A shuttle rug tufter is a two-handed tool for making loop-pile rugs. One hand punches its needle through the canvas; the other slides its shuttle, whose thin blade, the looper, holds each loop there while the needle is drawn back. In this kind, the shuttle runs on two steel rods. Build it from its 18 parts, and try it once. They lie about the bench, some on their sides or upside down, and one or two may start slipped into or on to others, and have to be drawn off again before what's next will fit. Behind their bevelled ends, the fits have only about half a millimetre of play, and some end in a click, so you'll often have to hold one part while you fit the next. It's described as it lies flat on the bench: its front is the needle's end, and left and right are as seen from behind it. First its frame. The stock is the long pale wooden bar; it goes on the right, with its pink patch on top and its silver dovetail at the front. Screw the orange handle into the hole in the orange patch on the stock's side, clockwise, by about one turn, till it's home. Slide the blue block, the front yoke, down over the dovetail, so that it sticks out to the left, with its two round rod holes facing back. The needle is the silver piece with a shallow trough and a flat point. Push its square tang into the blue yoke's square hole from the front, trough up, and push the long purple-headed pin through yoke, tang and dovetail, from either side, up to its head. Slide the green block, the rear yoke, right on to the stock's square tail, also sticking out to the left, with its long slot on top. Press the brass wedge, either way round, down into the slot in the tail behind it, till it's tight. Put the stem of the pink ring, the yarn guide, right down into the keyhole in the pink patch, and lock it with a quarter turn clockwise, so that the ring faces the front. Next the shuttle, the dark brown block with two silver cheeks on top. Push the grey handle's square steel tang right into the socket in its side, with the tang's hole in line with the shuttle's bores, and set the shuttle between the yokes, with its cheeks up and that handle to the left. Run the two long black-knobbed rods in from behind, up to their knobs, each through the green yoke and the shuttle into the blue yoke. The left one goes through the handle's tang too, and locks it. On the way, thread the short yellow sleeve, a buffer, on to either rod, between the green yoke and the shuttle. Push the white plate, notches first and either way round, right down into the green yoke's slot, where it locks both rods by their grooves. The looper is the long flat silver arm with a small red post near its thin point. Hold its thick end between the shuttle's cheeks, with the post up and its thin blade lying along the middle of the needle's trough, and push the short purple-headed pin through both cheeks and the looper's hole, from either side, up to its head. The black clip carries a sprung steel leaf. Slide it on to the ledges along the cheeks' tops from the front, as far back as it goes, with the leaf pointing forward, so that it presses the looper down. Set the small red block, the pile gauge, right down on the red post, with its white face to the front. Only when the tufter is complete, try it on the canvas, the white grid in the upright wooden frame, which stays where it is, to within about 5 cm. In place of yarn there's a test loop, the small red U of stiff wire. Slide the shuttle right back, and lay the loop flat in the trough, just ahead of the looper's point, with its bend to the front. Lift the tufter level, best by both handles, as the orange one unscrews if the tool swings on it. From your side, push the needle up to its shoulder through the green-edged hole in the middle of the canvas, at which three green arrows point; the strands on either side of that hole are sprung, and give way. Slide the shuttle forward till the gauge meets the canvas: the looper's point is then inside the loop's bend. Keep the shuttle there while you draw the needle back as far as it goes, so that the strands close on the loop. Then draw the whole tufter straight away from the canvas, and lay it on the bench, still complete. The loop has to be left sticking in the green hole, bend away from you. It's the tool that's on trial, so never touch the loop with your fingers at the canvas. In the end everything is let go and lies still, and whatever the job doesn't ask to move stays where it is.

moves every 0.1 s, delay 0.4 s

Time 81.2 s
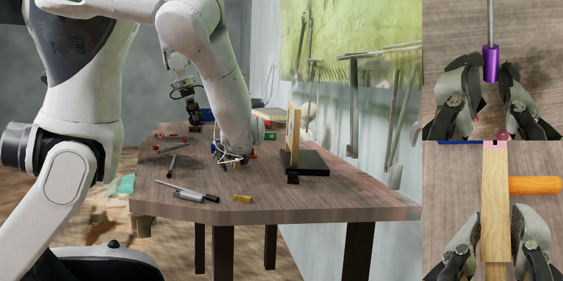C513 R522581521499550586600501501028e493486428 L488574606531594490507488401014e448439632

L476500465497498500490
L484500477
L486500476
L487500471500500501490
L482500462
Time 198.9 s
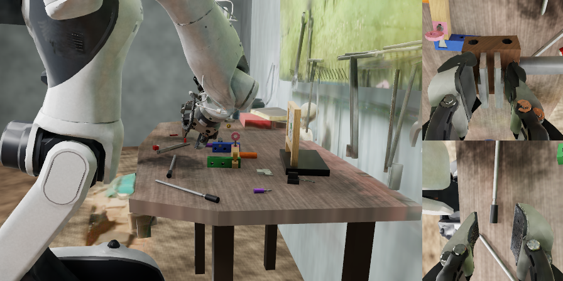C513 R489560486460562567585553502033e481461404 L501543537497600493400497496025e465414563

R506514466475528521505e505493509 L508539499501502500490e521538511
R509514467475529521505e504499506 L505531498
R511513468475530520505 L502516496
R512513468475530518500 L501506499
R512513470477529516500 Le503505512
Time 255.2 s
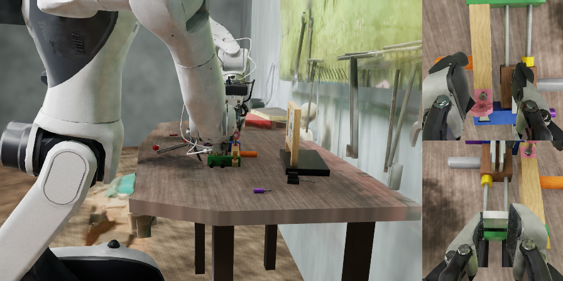C513 R508568514505542591600496496023e486478411 L518564532496586450400500507038e476463610

R501501498
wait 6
R501502499
R501503499
R500504500
R499504501
R499505502
R498507501
R498508500
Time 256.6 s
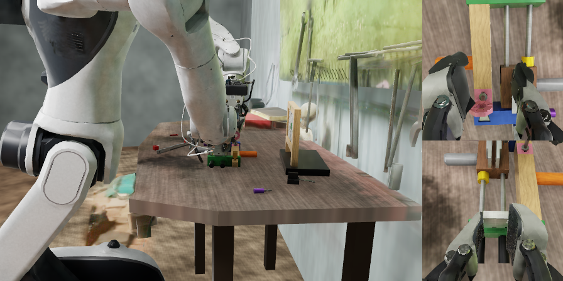C513 R509568513506542591600496496023e486479411 L518564532496586450400500507038e476463610

R498508499
R498508498
R498508498
R498508497
R498508497
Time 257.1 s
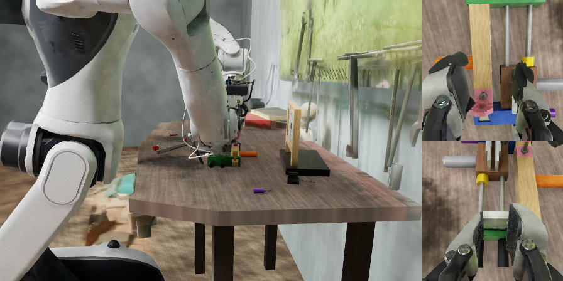C513 R509569514506540591600496496023e486480412 L518564532496586450400500507038e476463610

R498508497
R498508497
R498508497
R498508497
R498507497
R498507497
R498508497
R498508497
R498508497
R498502498500500501490
R498497499502500501490
R498496498503500502490
R498496499504500502490
R499498499
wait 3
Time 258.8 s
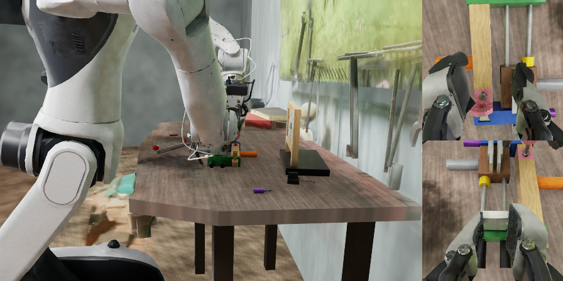C513 R509568514505537593600497496023e486480412 L518564532496586450400500507038e476463610

hold
R500500501
R500501501502500499490
R499503500
R499505500
R499505501
R500506502
R500506501
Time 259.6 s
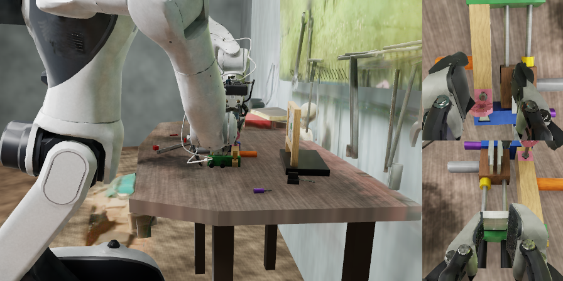C513 R508568514505535594600498496023e486481411 L518564532496586450400500507038e476463610

R500505501
R500502501
hold
hold
hold
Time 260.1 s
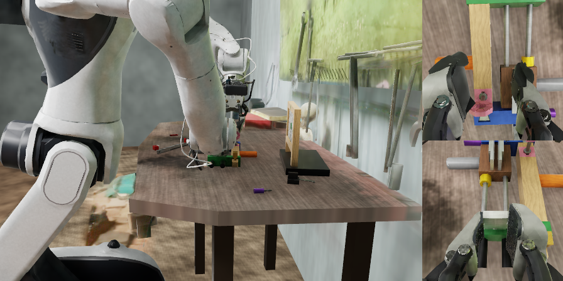C513 R508570514505534594600498496023e486483412 L518564532496586450400500507038e476463610

R500502501
R500504500
R500506500
R500508500
R500506500
R500505500
R500506500
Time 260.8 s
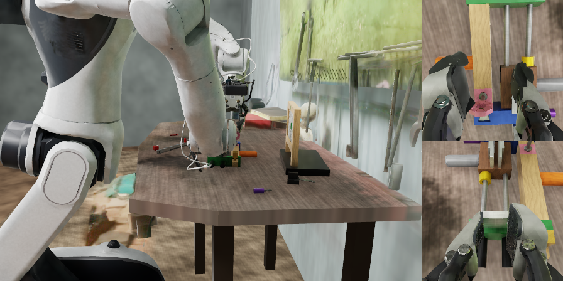C513 R508572514505535594600497496023e486484413 L518564532496586450400500507038e476463610

R500505500
R500502500
hold
hold
R500500500500500500514 L493493507501503500500
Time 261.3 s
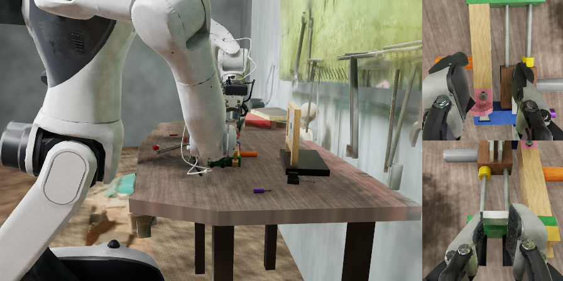C513 R508574514505534594600497496023e486486414 L518564532496586450400500507038e476463610

R500500500500500500510 L487486513502506499500
R500500500500500500508 L479481522504509498500
L472479527505511498500
R499482500 L467482531506513498496
R499465500 L465486533506514498500
R506474489498508503500 L462494535506514498495e479479518
